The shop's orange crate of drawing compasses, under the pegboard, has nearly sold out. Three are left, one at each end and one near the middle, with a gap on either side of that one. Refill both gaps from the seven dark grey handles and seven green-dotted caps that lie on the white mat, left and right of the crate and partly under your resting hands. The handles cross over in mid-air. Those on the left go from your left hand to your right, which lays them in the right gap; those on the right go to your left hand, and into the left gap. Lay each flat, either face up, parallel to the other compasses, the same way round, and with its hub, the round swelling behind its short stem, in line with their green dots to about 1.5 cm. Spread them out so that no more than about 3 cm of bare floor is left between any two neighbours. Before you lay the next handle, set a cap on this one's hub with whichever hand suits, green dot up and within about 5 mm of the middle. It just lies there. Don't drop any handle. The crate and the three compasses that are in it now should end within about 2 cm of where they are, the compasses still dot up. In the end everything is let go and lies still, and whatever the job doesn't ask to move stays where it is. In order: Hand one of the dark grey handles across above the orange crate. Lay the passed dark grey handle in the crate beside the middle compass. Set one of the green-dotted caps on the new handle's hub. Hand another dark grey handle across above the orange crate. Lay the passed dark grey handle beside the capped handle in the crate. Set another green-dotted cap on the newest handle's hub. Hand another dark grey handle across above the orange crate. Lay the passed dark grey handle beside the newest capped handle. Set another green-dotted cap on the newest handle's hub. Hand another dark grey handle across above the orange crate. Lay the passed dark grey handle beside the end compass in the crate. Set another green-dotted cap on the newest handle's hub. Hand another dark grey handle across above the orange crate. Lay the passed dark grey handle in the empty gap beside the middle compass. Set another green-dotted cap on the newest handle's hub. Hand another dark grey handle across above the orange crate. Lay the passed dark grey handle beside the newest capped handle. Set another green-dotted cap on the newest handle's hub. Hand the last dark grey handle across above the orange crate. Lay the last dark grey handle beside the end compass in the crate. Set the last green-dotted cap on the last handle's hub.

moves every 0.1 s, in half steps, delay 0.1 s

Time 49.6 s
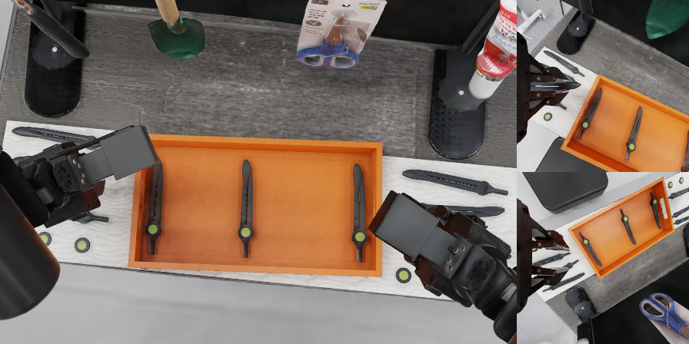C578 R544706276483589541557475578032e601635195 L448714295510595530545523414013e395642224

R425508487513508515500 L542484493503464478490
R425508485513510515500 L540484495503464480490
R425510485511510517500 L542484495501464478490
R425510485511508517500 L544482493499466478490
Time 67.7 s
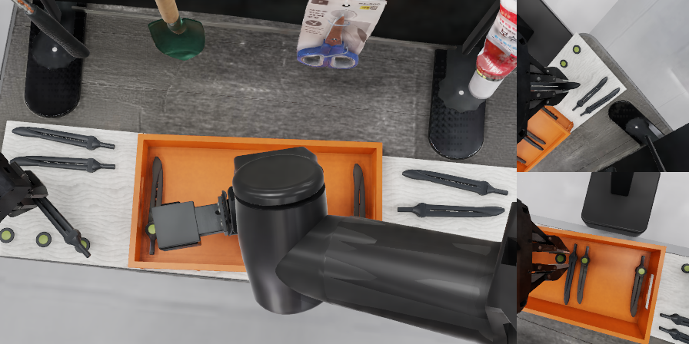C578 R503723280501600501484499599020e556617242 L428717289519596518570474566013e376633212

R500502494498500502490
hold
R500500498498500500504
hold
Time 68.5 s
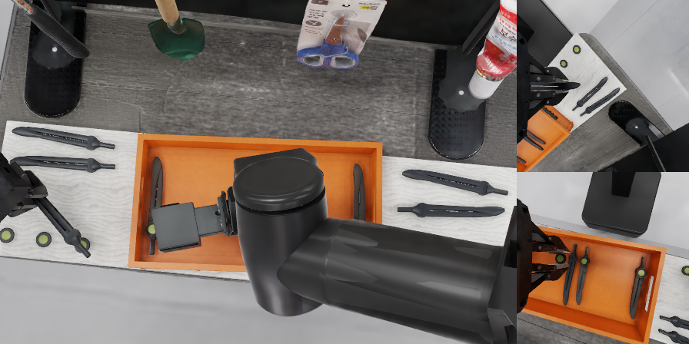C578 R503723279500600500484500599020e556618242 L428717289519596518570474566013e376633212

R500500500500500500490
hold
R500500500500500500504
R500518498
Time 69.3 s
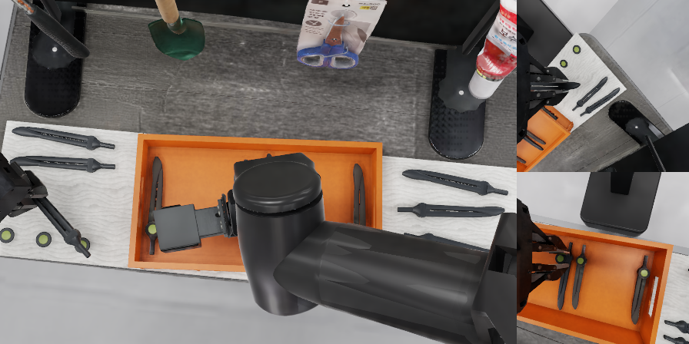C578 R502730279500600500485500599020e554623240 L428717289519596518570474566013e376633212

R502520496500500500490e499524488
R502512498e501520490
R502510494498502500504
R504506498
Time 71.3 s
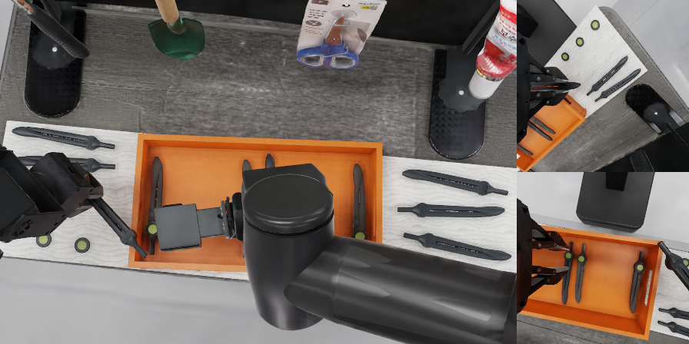C578 R502724280493599507494492600030e562627235 L449717290519597518570474567013e386641216

R507478489516528523500 L572496499
R507480485514528523500 L572496499e547530511
R507480484514528525500 L570498499e549528509
R509482485514528523500 L570500499
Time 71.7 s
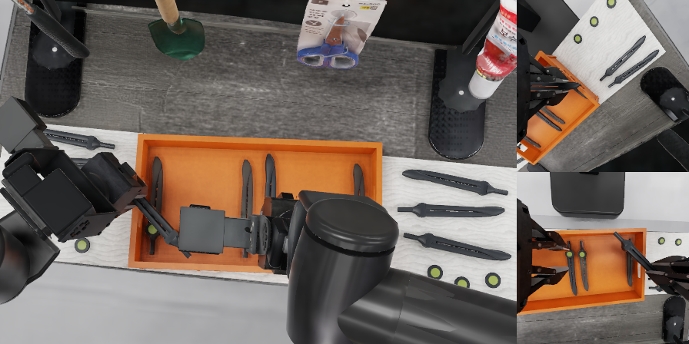C578 R503718279479595523516480597030e574634226 L463716290519596518570474566013e395646218

R511484483514528523500 L568500499
R511484481514528525500 L570498499
R513486479514528525500 L568498501
R513488479514528523500 L568498499
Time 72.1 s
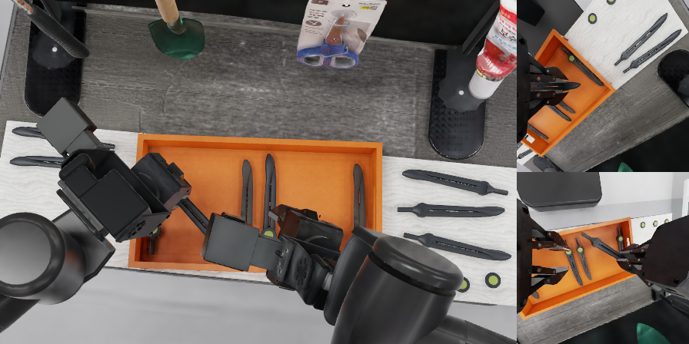C578 R505714278470587539538473588030e582641213 L476717290519597518570474566013e404650221

R511490477511524521500 L562498500
R509496481507516514500 L542498499
R509496485505514512500 L532500502
R505492492507514514500 L532500502
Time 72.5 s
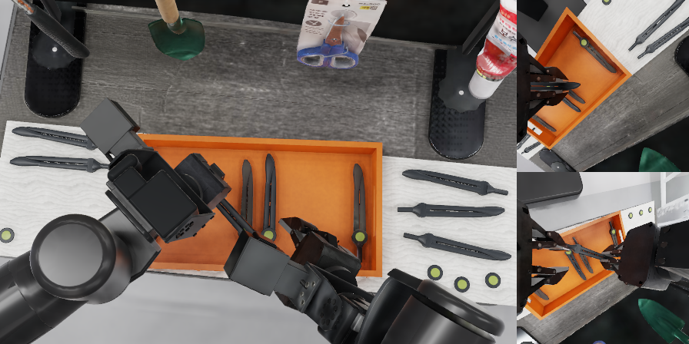C578 R506711275466580550553473580030e587646201 L486716290519596518570474566013e412651223

R507494491507514512500 L534498500
R507496489507512510500 L528498500
R503498492504506506500 L514500501
R506498494502506506500 L512500499
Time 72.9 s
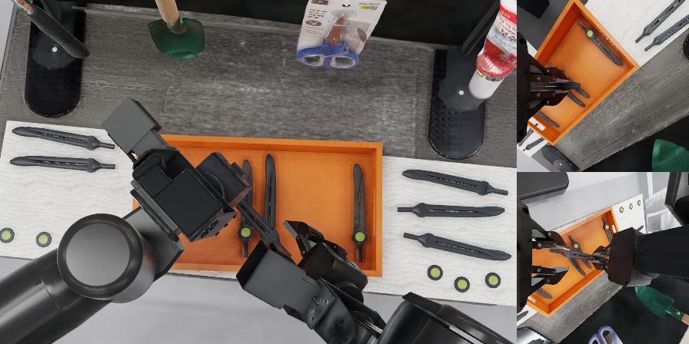C578 R507710274465575556561473574030e588647195 L491716290519596518570474566013e416651225

R504492498505510508500 L512500499e505492514
R506494496507512510500 L518498499e507490516
R503496492505510510500 L514498503
R507496491505510508500 L516498501
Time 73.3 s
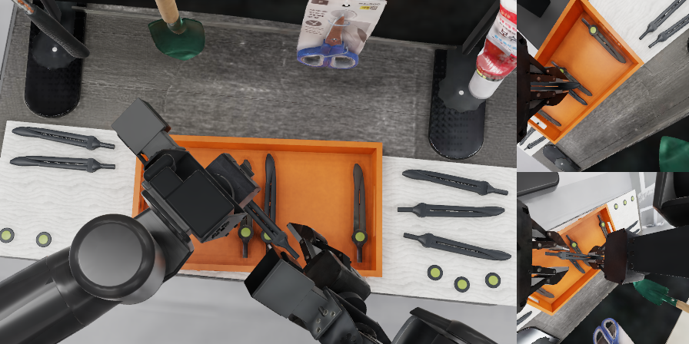C578 R508708273465570562568474569030e589648190 L494716290519597518570474566013e417651226

R504494496504508506500 L514500499
R502500496 L508500499
hold
hold
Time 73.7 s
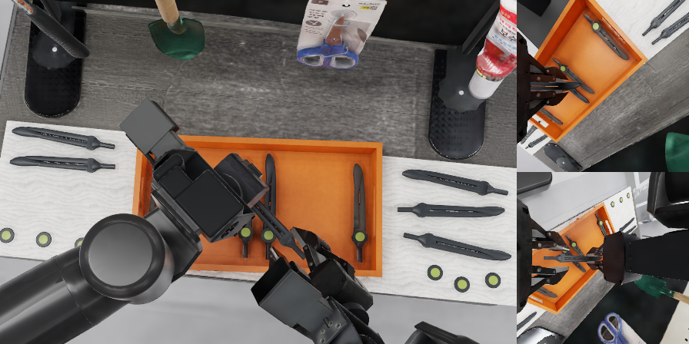C578 R508708273465569564571474566030e589649188 L495716289519597518570474566013e419651227

hold
R491510517
R482524529
R474526532
R474524530
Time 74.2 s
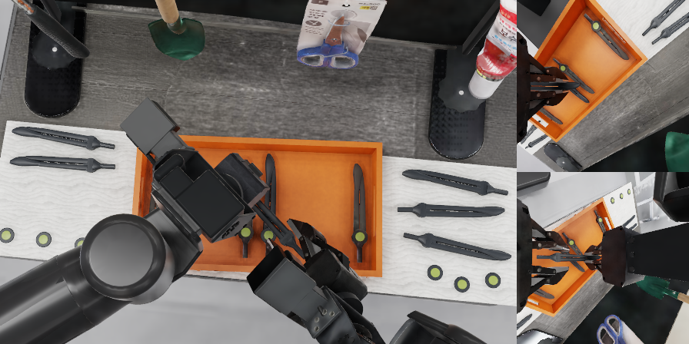C578 R506712277466568564571474566030e586651190 L495716290519596518570474566013e419650227

R478518528 Le495490510
R481516521 Le493490513
R485510515 L498498502
R489506509
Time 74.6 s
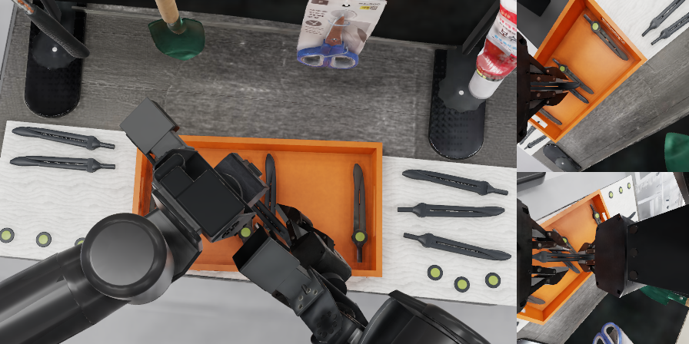C578 R503715281466568564571474566030e582652193 L495716290519597518570474566013e418650228

R492502505500498500476
R496500502500498500476
R496500500500500500484
R498500502500500500494
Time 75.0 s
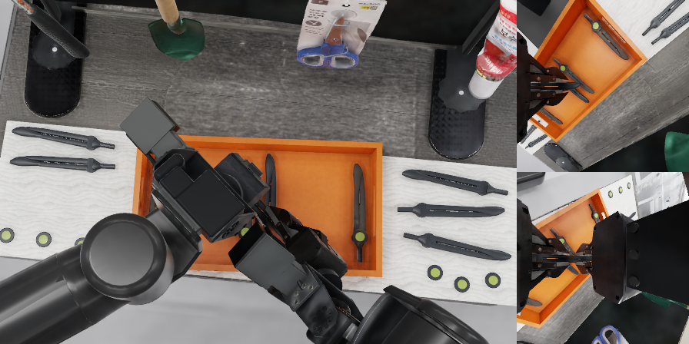C578 R502715282465568564571474566013e581652194 L495716290519596518570474566013e418649228

R498500500500500500494
R498500500500500500494
L500500500500502500519
L500500500500502500519
L500500500500500500515
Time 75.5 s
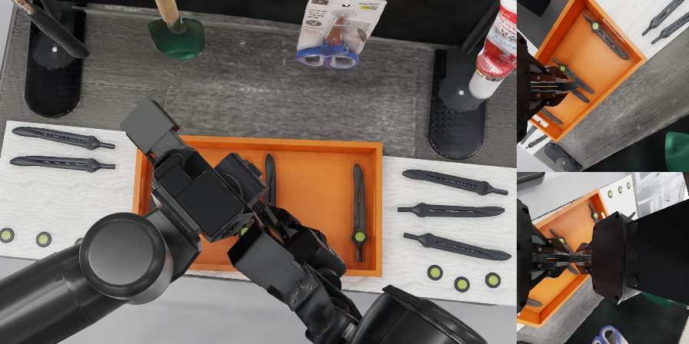C578 R502715282465568564571474566013e581653194 L495716289519597518571474566026e418649228

hold
R508502495500504502490 L489490509
R517504491500508504490 L479482515e481482515
R520508493497520508490 L459482523498494502495e473482512
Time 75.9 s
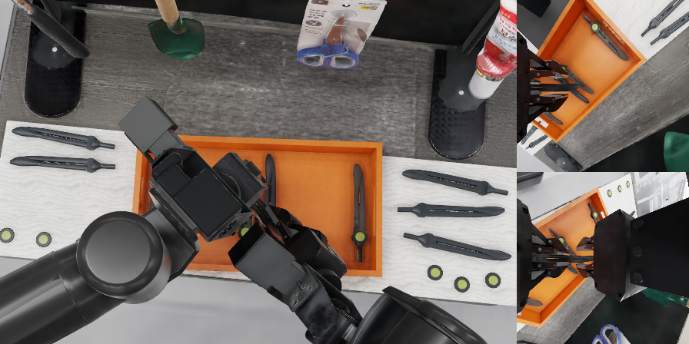C578 R503715281466568565573475564013e580654192 L493715290519597517570474566029e416648229

R518512501495532510490 L445486524498488502495
R508512505495534512490 L435496518494482502500
R506514504495534512490 L431504515494480502500
R508514505495534512490 L433508511494480502500
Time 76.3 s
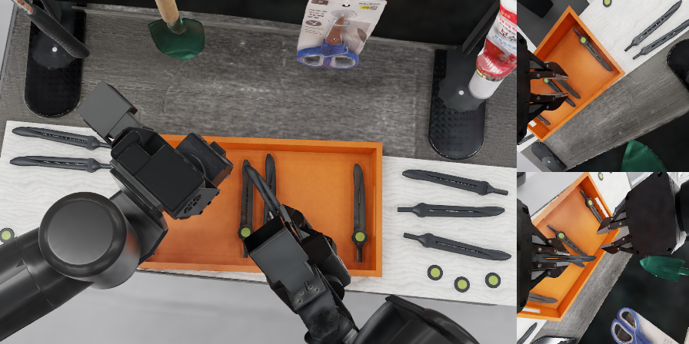C578 R507717283477567570587481546013e575657187 L481713295516597517563477574025e410646229

R506514506493534513490 L430510509492478503500
R507512508493534513490 L430510509492478503500
R505512510495534512490 L431510511494480502500
R502508504497520508490 L458508505496488502500
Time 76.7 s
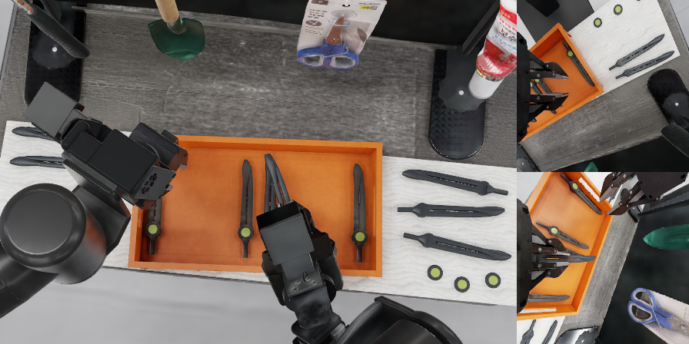C578 R509719285490568572597490523013e567661183 L468715297512598514552481583025e405646227

R500508500497516508490 L462508505496488502500
R506508506499522508490 L458508505496488502500e482490501
R504508506497522508490 L452508507496486502500e480486503
R500506500496512506490 L470504506498492502500
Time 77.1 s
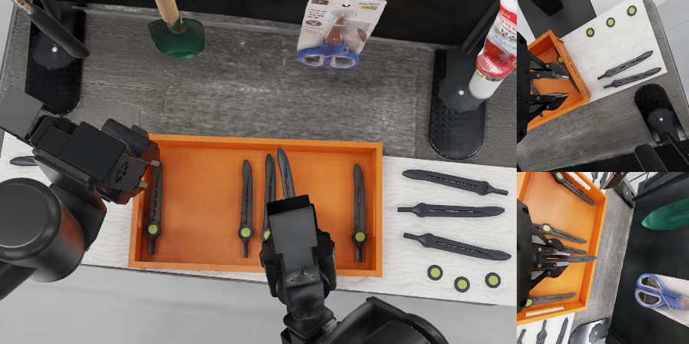C578 R509721286496569572599495511013e562663182 L460716298510599513545484588025e402645227

R502504502498510504490 L478502503498494502500
R504506502498510504490e503498508 L478504503498494502500
R502504502498510504490e505498510 L476504504498494502500
R506502506500508500490 L478504503498494500500
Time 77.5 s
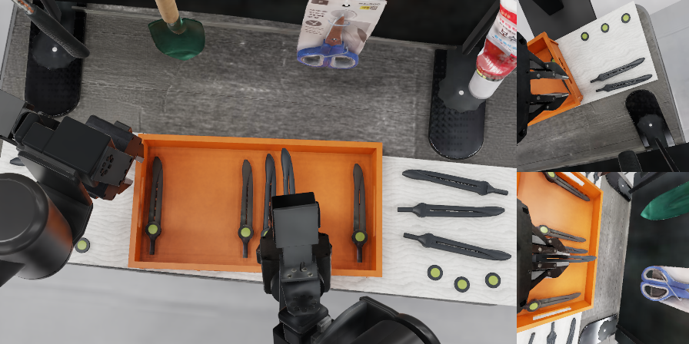C578 R510721286499570571600498504013e560663182 L457717299508599512542485590025e401644227

R504502504500508502490 L480504501496494500500
R500502502498508504490 L480504501498494502500
R502504502498508504490e507498510 L482504503498494502500e490488507
R502502502498506502490e511496511 L484504503e491488509
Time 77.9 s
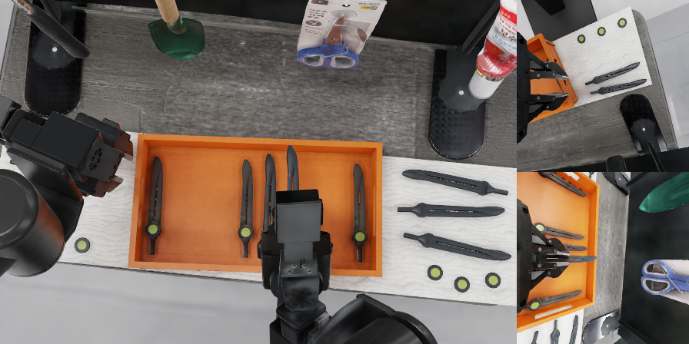C578 R510722287501571571600501498013e559663183 L453718299508599511538487592025e400643227

R506500502 L488500505
L494500500
hold
hold
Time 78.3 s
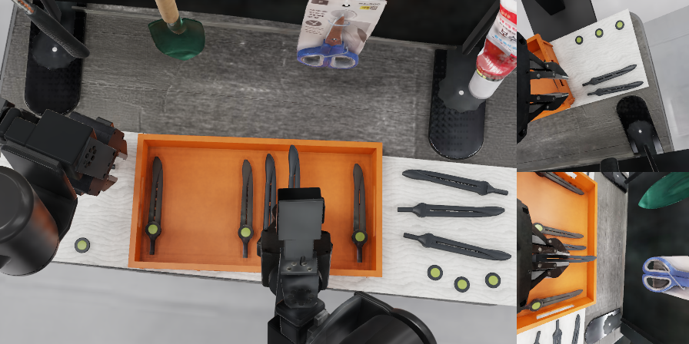C578 R510722287502571570600500497013e560663184 L452717299507599511538487592025e398642227

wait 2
R500518498 L486504503498496500500
R500534498 L472504504496492500500
R500542494 L453506509496486502500
R496538496 L443508510496482502500
R496532496e503498512 L437510510494480504500
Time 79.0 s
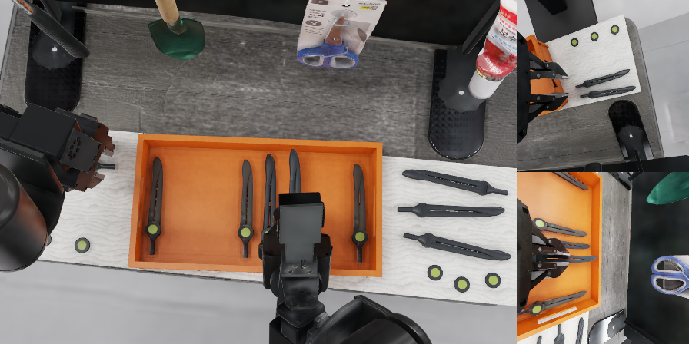C578 R511729287502571571600500497013e560663184 L445718300506599509530490595025e397641227

R498524498e507496514 L435510510494480504500
R504514504 L435510510494480502500
R504508504 L433510513494480502500
R500504502 L435514512494480502500
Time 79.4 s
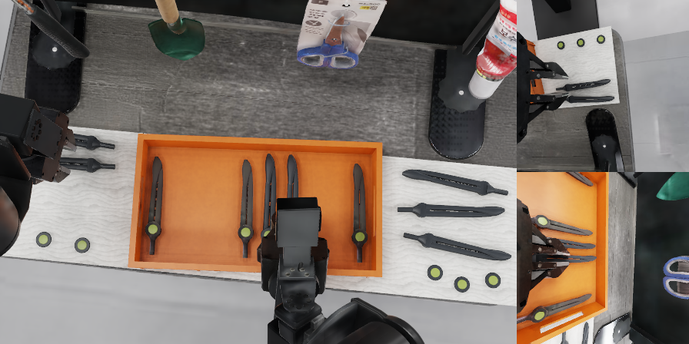C578 R511732286502571570600500497013e560662186 L432721302503600505517495598025e395640227

L439516512494482502500
R498500502502502502514e511496511 L449516511496484502500
R498500502502502502509e513494513 L458514509498486502500
R504500502500498498507 L480508505498494502500
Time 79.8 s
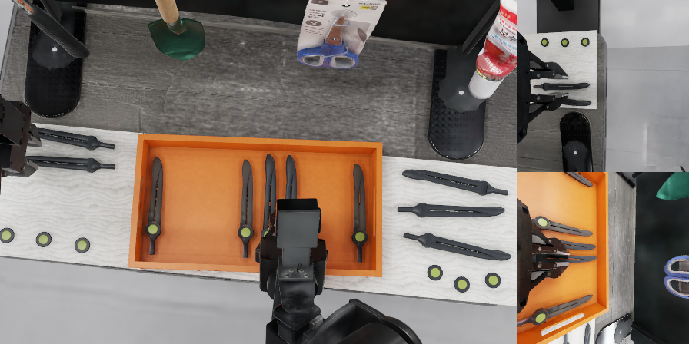C578 R510733286502571571600500497021e560662186 L422724304501600502506498600025e395640227

L492502505
R500490502
R500482500
R500468500500500500510 Le494490506
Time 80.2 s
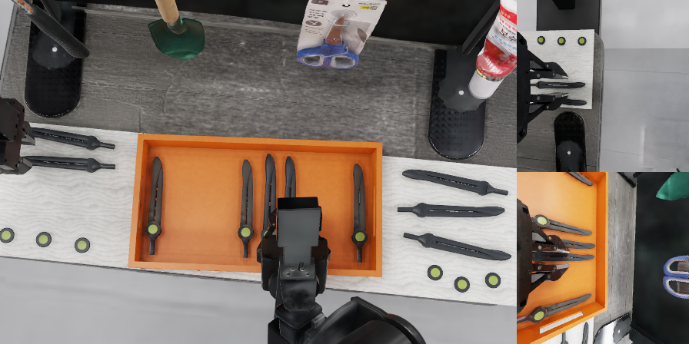C578 R510731287502571570600500497021e562662187 L421724304500600502506498600025e396639228

R502456500500498498510 Le494490506
R508446497490486495507e546480527 L496498502
R516442495481476491500e557472544
R544446499481472487500 L502502496
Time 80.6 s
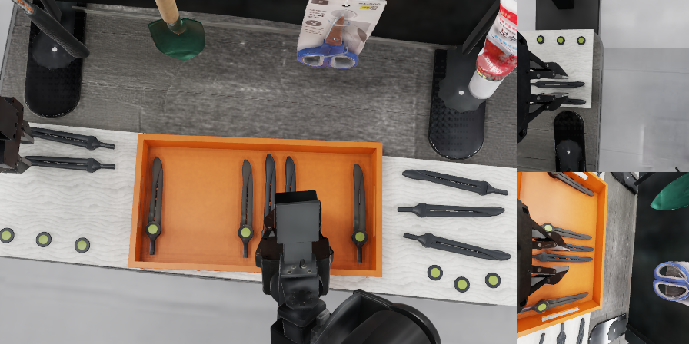C578 R511722284498577564600497507030e569659190 L420724305500600502506498600025e395638229

R557464490481472489500
R569482485481472487500
R571492483479472487500
R571494483479472487500
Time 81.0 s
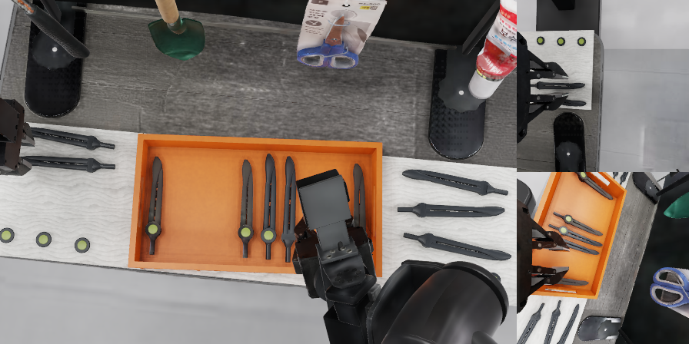C578 R522719280492587549595493529030e580652197 L421724304500600501506499600025e395638229

R573494483479474487500
R571496479479472485500
R571498481479472485500
R571496481479472487500 Le496490506
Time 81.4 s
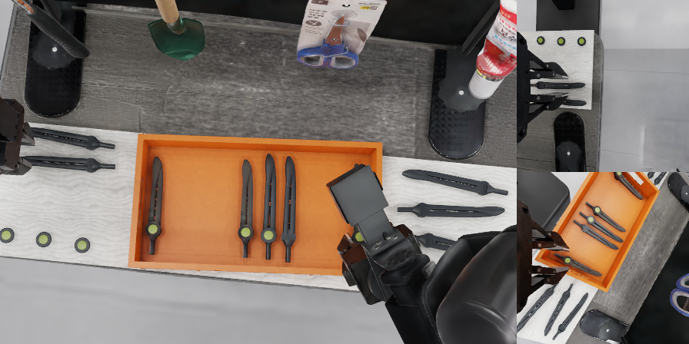C578 R535719275490594533587492549030e589643203 L421724304500600502506498600025e395638229

R573496481479472487500 Le494490506
R573498481479472485500
R567502483481474485500
R545500491487484491500
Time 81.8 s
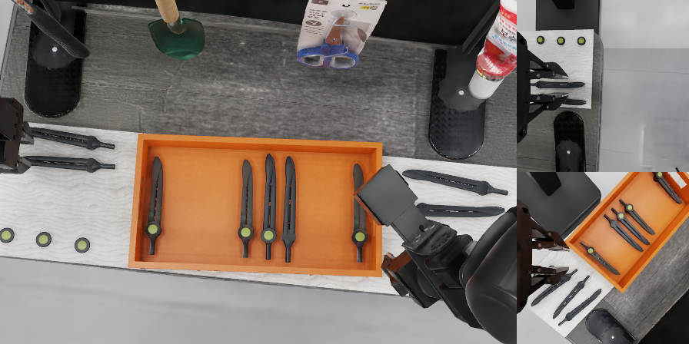C578 R548719270493598516574494567030e594634209 L420724304500600502506498600025e395637229

R538506491489488493500
R533514490489486493500e510462525
R533516488489486493500e508464526
R532510494491490493500
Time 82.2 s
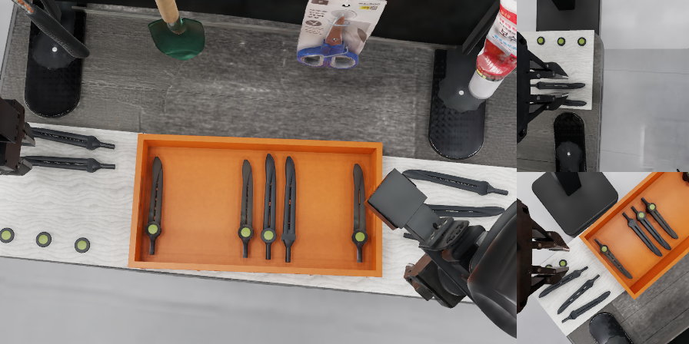C578 R553721268496600507567497574030e596628213 L421724304500600502506498600025e395637229

R520506499496496496500
R514508495496496498500
R512510493494494498500
R516512493494494496500
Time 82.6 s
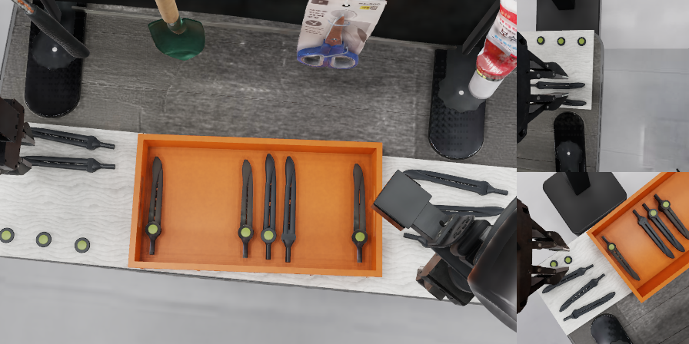C578 R557723267498600504564498577030e596625215 L421724304500600502506498600025e395637229

R514512495496494496500
R512512493494494498500
R510510493496494498500e499482514
R508504497e501484512
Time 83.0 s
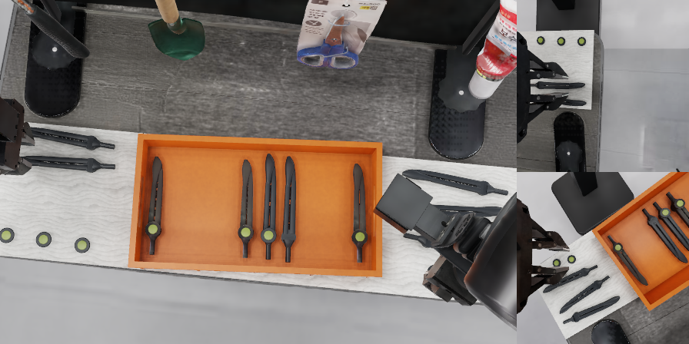C578 R558725266499600500560500580030e596624217 L421724304500600502506498600025e395637229

R506500500
R504500500
R504502496
R504502496
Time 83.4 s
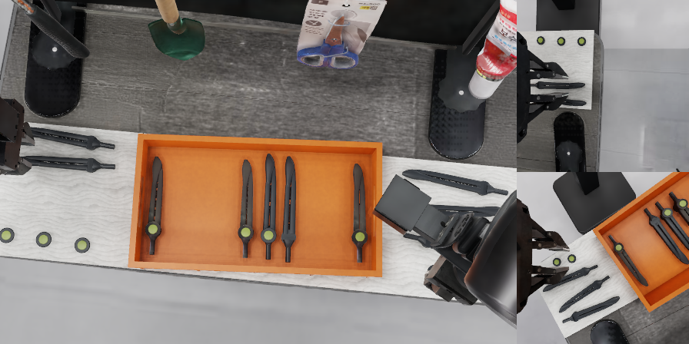C578 R558725266500600501559500580030e596623218 L421724304500600502506498600025e395637229

R504502498
hold
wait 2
R502518500 L504518500
R500538500 L506538500
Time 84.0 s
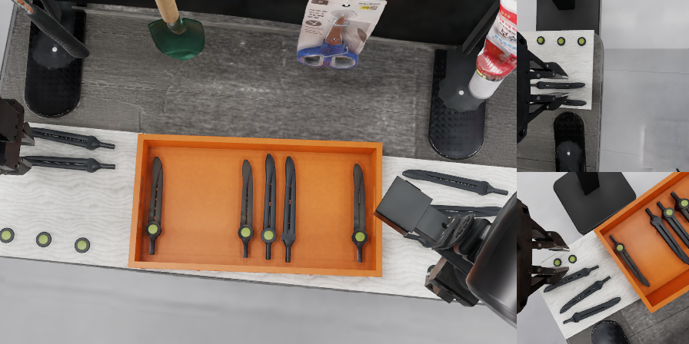C578 R559726267500600501560499580030e595623218 L421725305500600502506498600025e396637230

R498546496 L506546496496500500500
R494542494 L504544494
R496534496 L502534498
R496528494 L500526500
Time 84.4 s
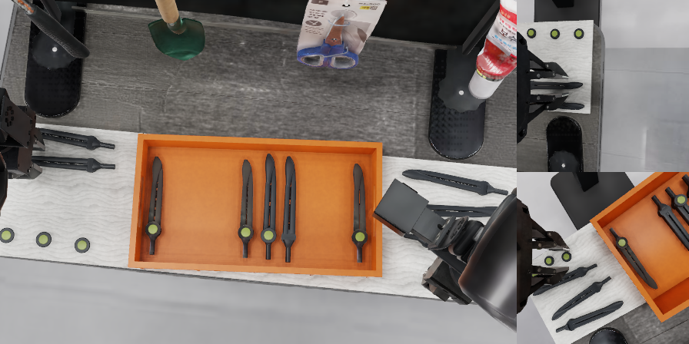C578 R559734267500600501560499580030e593626218 L422733304500600501506499600025e400639231

R496520496 L500518498
R496514496 L500512498
R496508498498500500483 L500508498498500500480
R496504496498500500483 L498506498498500500480
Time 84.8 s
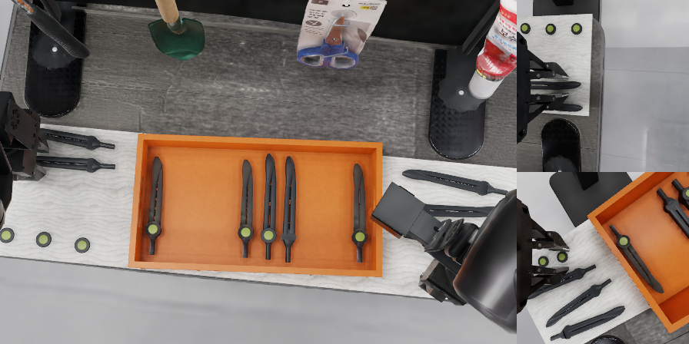C578 R559736266500600500560500580026e592627218 L422736304500600500506500600018e402640231

R496502498500500500487 L500502500500500500488
R498504496500500500493 L500502498500500500494
R496504496500500500493 L500502498500500500494
R496504496500498500493 L500502498498500500494
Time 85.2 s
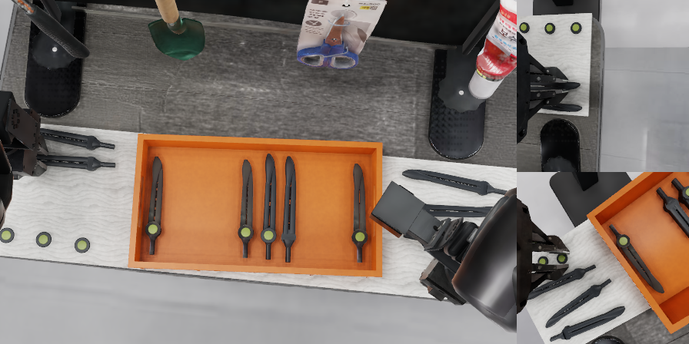C578 R559736267500600500560500580020e592627218 L422736304500600501506499600013e402640232

R496488496 L500492498
R496472496 L500484498
R498452502500496500490 L500468500506500500490
R498438506500492500490 L500458502512500497490
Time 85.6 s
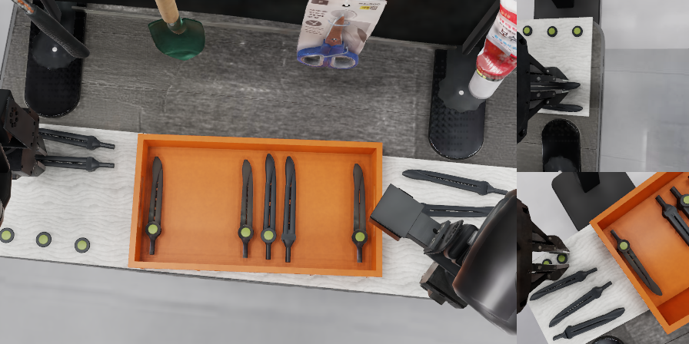C578 R559732265501600500559500581020e593625219 L422733304500600501506499600013e399639230

R481438511500486502504 L500454500514512497490
R465446514502482502500 L502454500516522497490
R445466518502480500490 L502458498516530497490
R433484519502478500490 L504462494516534497490e454488467
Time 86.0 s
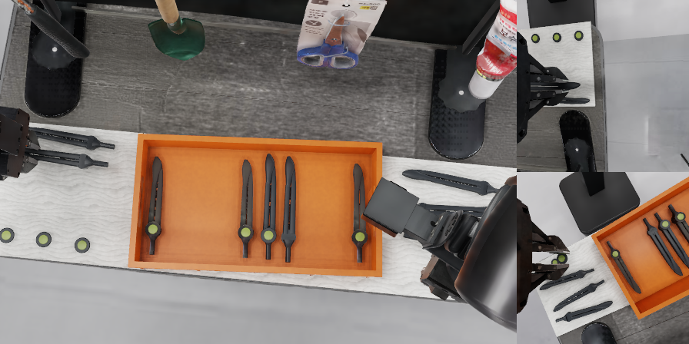C578 R554722268500600500550500586020e593621221 L422723304503599512519488597013e390637225

R423494519500478500504 L505470482514536497490e456488465
R425498517500480500500 L510476471512536497490
R425498519500480500490 L510484467510536499490
R427498517500478500490 L514488465508536497490
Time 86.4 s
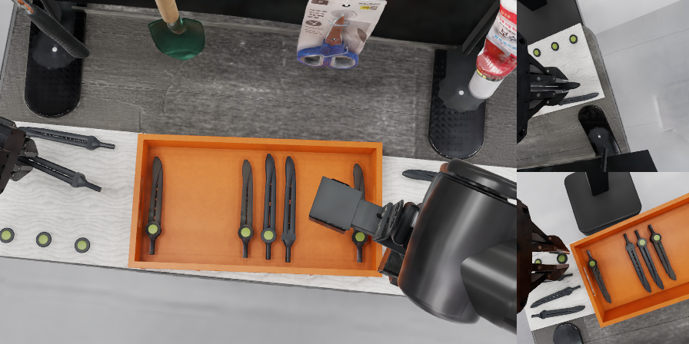C578 R540721271500600500538500593020e585621228 L424718300509598520543478588013e381633219

R427498519500478502504 L513496459506538498490
R427498519500480502500 L511498459504538498490
R429500521502480500490 L511500459502536498490
R431500519502480500490 L512498465502534498490
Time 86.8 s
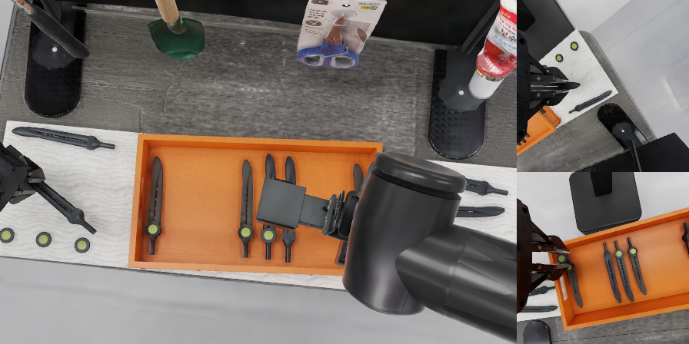C578 R526721275500600500524500597020e576620234 L427717292517597519564475572013e376629216

R453500509500486500504 L507498480500522498490
R462502509500490500500 L502496496500506500490
R464506508500490500490 L498498504
R462506507500490500490
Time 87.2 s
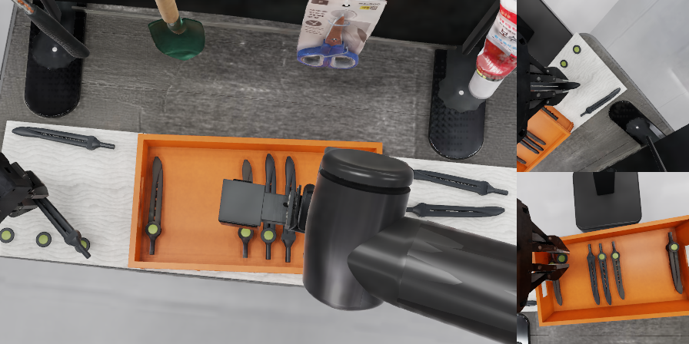C578 R518722277500600500516500599020e569620237 L428717289519597518570474566013e374628215

R470504506500492500504
R480502505
R484502503500496500490
R484504503500494500490
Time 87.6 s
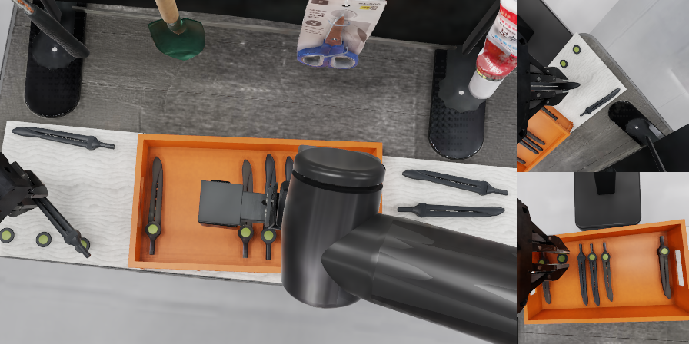C578 R514722278500600500512500599020e564620239 L428717290519597518570474566013e374628215

R482506503500494500504
R484506503
R482506501500496500490
R484506499
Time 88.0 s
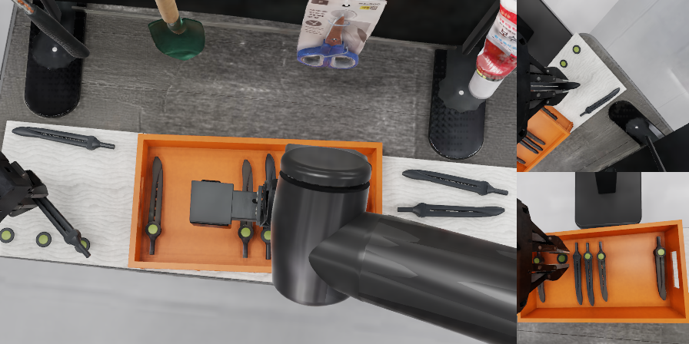C578 R512723279500600500509500600020e562621239 L428717290519597518570474566013e374628215

R490504499500496500504
R496502498
R498500498500498500490
R496500498
